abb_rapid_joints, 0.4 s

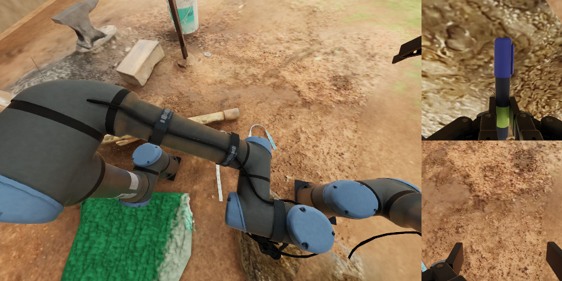R joints -73 -54 -111 -76 81 15, 379 -447 442, 49 -1 -87, -2 -100 0, 87. L joints -178 -103 -106 -61 90 121, -115 -158 145, 0 0 -100, 50 87 0, 15. Camera -113 -7 767, 39 21 -90, 24 -96 -12
T_ROB_R: MoveAbsJ [-72.6,-54.1,-111.4,-76.0,81.1,15.4], vmax, fine, tool0;
T_ROB_R: g_MoveTo 87.3;
T_ROB_L: MoveAbsJ [-178.3,-102.9,-106.2,-60.7,89.8,120.7], vmax, fine, tool0;
T_ROB_L: g_MoveTo 15.4;

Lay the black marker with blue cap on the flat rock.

T_ROB_L: g_MoveTo 55.1;
